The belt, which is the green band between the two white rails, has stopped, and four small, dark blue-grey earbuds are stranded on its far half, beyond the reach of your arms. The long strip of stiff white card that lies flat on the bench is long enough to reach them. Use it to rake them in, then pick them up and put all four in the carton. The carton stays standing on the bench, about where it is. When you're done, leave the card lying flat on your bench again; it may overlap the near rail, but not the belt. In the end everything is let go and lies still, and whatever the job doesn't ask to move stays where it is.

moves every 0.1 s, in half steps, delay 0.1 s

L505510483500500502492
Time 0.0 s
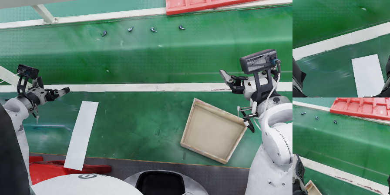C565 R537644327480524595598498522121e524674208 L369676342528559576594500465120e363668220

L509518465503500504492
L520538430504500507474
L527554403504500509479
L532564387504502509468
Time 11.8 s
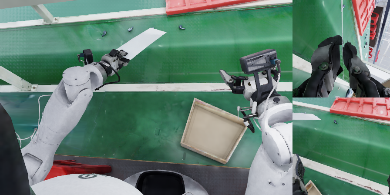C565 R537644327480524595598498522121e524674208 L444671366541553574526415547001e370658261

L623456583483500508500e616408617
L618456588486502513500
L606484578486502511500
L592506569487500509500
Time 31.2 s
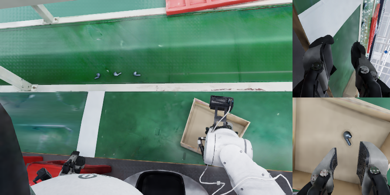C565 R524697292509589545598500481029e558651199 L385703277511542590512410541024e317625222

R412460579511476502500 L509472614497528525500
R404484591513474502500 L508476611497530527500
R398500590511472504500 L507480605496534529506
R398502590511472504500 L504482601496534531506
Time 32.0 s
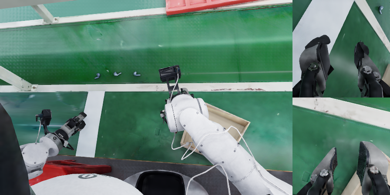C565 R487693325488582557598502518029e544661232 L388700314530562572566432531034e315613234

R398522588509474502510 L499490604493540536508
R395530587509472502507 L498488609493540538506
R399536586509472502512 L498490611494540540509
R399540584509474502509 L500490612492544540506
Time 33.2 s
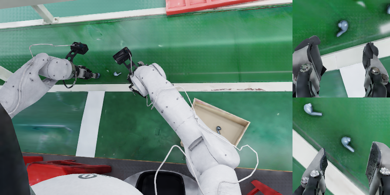C565 R443708363460572557582500557058e510656261 L389706365515592535594498465057e343625276

R500496502 L496500501
hold
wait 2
R497506505500500498496 L501508504500500500496
R494514509 L502518508
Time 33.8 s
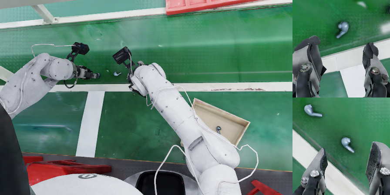C565 R443708363460572557582500557057e510656262 L389707365514593535593499464057e345626277

R486528519495500497488 L507536515498502500489
R483540526493500495490 L508550519498502500491
R481538526495500497493 L508552519500500502493
R484534524 L505548515
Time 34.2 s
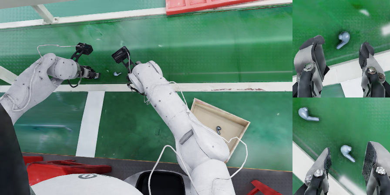C565 R440712367461574555582500558047e504653265 L390712368515593535593499463046e349628279

R491526516 L506534509
R494516511 L503522505
R497508505500502498460 L500510502498500500460
R500502500500500498460 L500506500498500500460
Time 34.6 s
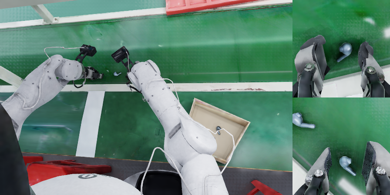C565 R438718370462575554582500558039e496648268 L391719371514593535593500464038e355630281

R500502500500500500468 L502502500500500500469
R500502500500500500488 L502500500500500500485
L502500500500500498485
L500500500500500500485
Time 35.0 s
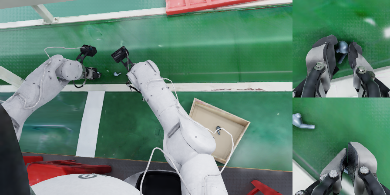C565 R438718371462575555582500557000e496647268 L391720371514593535593500464015e356631281

hold
hold
hold
hold
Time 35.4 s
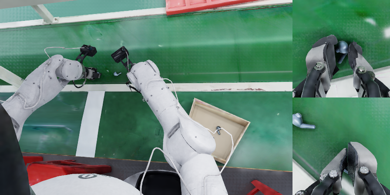C565 R437718370462575554582500558000e496647268 L391720371514593535593500464015e356631281

R504492497500500500515
R505484495500500500515
R514478479489506494539
R523476461479510488529
R514476467482508489526
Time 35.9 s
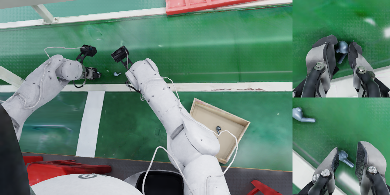C565 R440715367467580551583499555031e499649268 L391720371514593535593500464015e356631281

R511486475486506493512
R508492488493504495507
R500492500
hold
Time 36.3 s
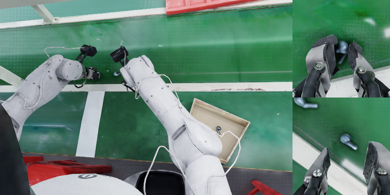C565 R442713362473585545585500552050e500649268 L391720371514593535593500464015e356631281

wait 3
R499502504500498502494
R495508507502494502494
R495512507502492500500
R495510505500494500500
